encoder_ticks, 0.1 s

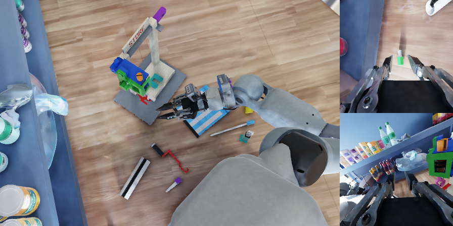R joints -98 52 42 115 43 -11 -49, 343 -143 399, 54 82 -17, 76 -56 -33, 28. L joints 117 -76 -31 -112 13 30 4, 162 288 83, 47 9 -88, -33 -91 -27, 42. Camera 116 44 1433, 19 -20 -96, -72 -69 0
930,2643,2523,3355,2532,1924,1486,28,3377,1180,1697,774,2192,2391,2088,42

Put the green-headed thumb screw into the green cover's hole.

930,2643,2523,3355,2532,1924,1486,29,3371,1173,1697,784,2185,2401,2082,42
